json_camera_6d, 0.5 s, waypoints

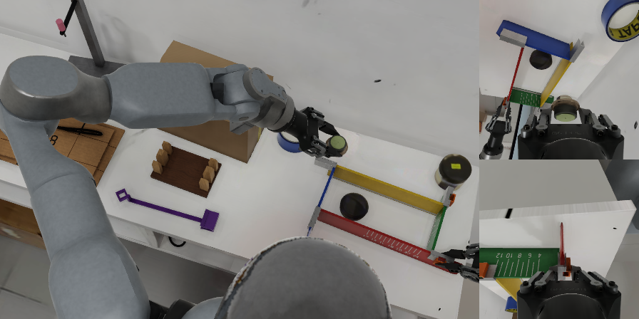R 446 222 1277, -65 6 76, -40 82 -40, 21. L 207 -31 1233, 71 30 64, -1 -90 43, 46. Camera 1300, 0 -44 -90
{"right": {"position": [0.446, 0.222, 1.277], "rotation": [0.648, 0.563, 0.512, -0.396, 0.824, -0.405], "gripper": 0.021}, "left": {"position": [0.207, -0.031, 1.233], "rotation": [-0.707, 0.315, 0.634, -0.011, -0.900, 0.435], "gripper": 0.046}}

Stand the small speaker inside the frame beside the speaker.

{"right": {"position": [0.446, 0.222, 1.278], "rotation": [0.648, 0.563, 0.512, -0.397, 0.824, -0.404], "gripper": 0.000}, "left": {"position": [0.356, 0.094, 1.270], "rotation": [-0.661, 0.088, 0.745, 0.351, -0.842, 0.411], "gripper": 0.040}}
